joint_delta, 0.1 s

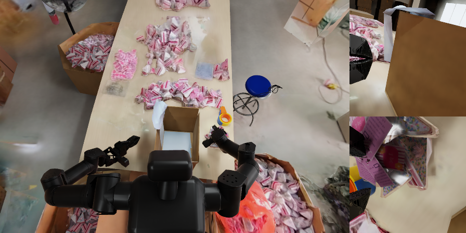R joints -49 -37 93 -58 36 18 25, 547 -356 81, 52 -16 -84, 73 59 34, 52. L joints -8 69 -52 -95 -27 -18 19, 413 212 256, 67 -66 -33, -44 0 -90, 0. Camera -96 -17 1546, 46 -1 -89, 1 -100 1

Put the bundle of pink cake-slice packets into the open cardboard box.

R501512500523497491493499
